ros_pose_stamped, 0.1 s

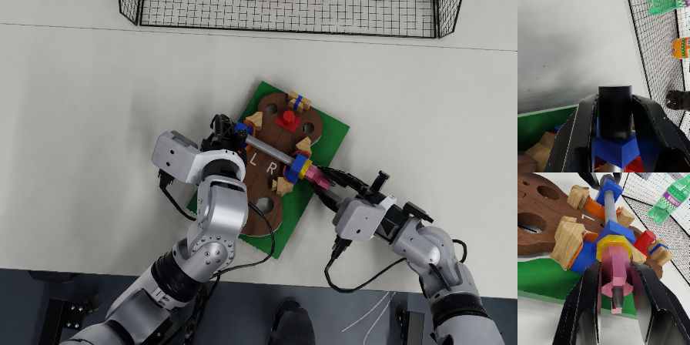R 325 -81 76, 42 88 -23, 82 -26 50, 20. L 367 72 79, 77 24 -60, 64 -22 73, 23. Camera 144 -33 823, 22 5 -97, 21 -98 0
right_pose: {position: {x: 0.3251, y: -0.0814, z: 0.0761}, orientation: {x: -0.525, y: -0.582, z: -0.595, w: 0.179}}
right_gripper: {position: 0.0200}
left_pose: {position: {x: 0.3674, y: 0.0721, z: 0.0790}, orientation: {x: 0.668, y: 0.594, z: 0.408, w: 0.186}}
left_gripper: {position: 0.0232}

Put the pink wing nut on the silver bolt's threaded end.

right_pose: {position: {x: 0.3256, y: -0.0816, z: 0.0763}, orientation: {x: -0.578, y: -0.541, z: -0.555, w: 0.254}}
right_gripper: {position: 0.0083}
left_pose: {position: {x: 0.3674, y: 0.0721, z: 0.0790}, orientation: {x: 0.667, y: 0.594, z: 0.408, w: 0.186}}
left_gripper: {position: 0.0092}
